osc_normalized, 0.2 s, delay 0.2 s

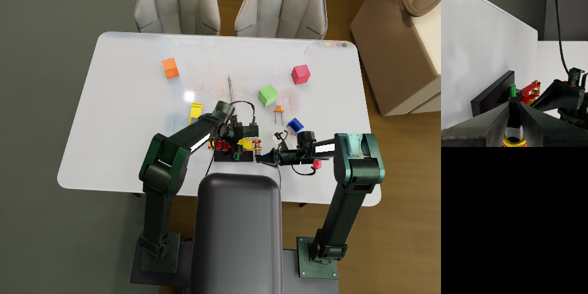R 313 -82 74, -1 95 -30, 1 30 95, 13. L 373 -22 86, 1 -60 -80, 100 2 -1, 45. Camera 46 49 949, 34 2 -94, 3 -100 -1

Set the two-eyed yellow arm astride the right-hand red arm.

[0.027, -0.014, 0.009, 0.000, 0.000, 0.000, 0.81, 0.000, 0.000, 0.000, 0.000, 0.000, 0.000, 1.00]
